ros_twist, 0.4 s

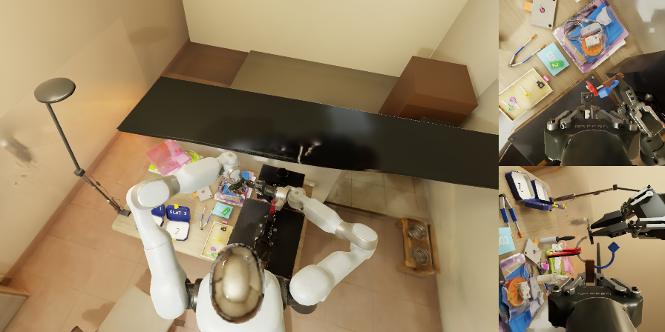R 573 -28 305, 44 88 -15, 20 6 98, 17. L 498 -1 326, 7 -17 -98, 55 -81 18, 12. Camera -101 -20 1455, 56 -2 -83, -2 -100 1

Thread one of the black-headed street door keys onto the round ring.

right_twist: {linear: {x: 0.000, y: 0.000, z: 0.000}, angular: {x: 0.00, y: 0.00, z: 0.00}}
right_gripper: {position: 0.001}
left_twist: {linear: {x: -0.001, y: -0.001, z: -0.025}, angular: {x: -0.08, y: -0.19, z: 0.01}}
left_gripper: {position: 0.000}
